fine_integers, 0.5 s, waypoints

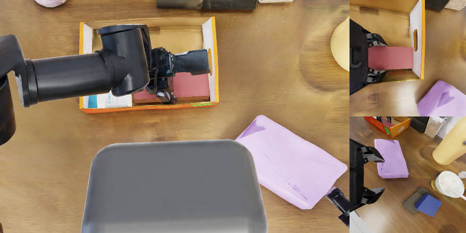R 90 -360 129, 40 7 -91, -69 -63 -35, 77. L 393 -3 30, 1 -27 -96, -100 -3 0, 65. Camera 85 -6 1082, 21 -1 -98, -2 -100 0
9029,-35997,12948,-25915,12095,-5051,7705,39277,-341,3015,21077,-20451,2981,6497

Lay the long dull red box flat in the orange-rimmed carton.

9019,-35993,12940,-25928,12099,-5036,7604,39350,-266,2883,20964,-20406,2720,7758
